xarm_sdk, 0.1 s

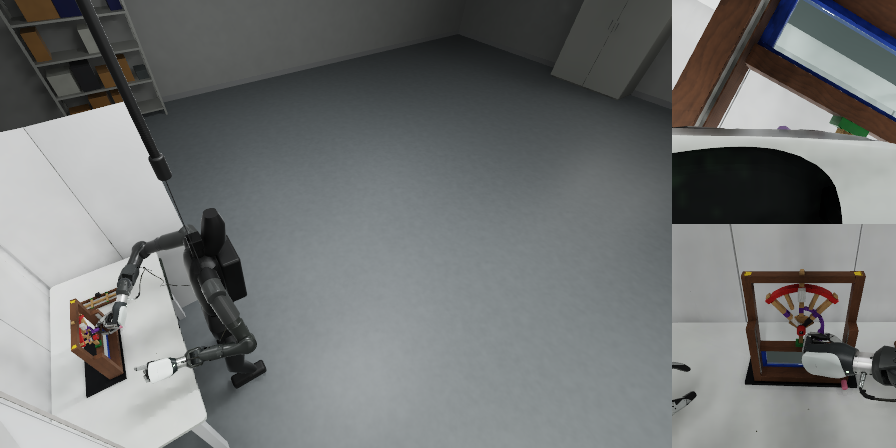R 557 -46 168, 95 -12 -27, -3 88 -48, 16, tips -58 135 171, -53 173 165, -41 122 106, -58 127 97, -85 124 93. L 404 264 171, 66 -61 -44, 69 26 67, 46, tips -5 119 188, -5 185 181, 5 124 115, 24 130 113, 45 130 116. Camera -29 1224 1692, -37 -59 -72, -84 53 0
right.set_servo_cartesian([557.1, -46.0, 168.1, -120.0, 56.7, -122.9])
right.set_gripper_position(139)
right.move_thumb(-57.5, 134.6, 171.4)
right.move_index(-52.7, 173.3, 165.4)
right.move_middle(-40.7, 121.9, 105.7)
right.move_ring(-58.5, 127.2, 97.2)
right.move_little(-85.2, 123.8, 92.7)
left.set_servo_cartesian([404.1, 263.8, 170.6, 123.1, 36.4, 68.0])
left.set_gripper_position(407)
left.move_thumb(-5.1, 119.0, 187.7)
left.move_index(-5.4, 184.9, 181.4)
left.move_middle(4.7, 123.7, 114.6)
left.move_ring(23.5, 129.6, 112.7)
left.move_little(44.6, 130.3, 116.5)

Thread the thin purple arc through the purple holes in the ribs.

right.set_servo_cartesian([558.0, -47.9, 170.8, -115.7, 53.9, -119.4])
right.set_gripper_position(0)
right.move_thumb(-57.7, 133.8, 171.7)
left.set_servo_cartesian([404.1, 263.8, 170.5, 123.1, 36.3, 68.0])
left.set_gripper_position(449)
left.move_thumb(-5.1, 119.2, 187.7)
left.move_index(-5.4, 184.7, 181.4)
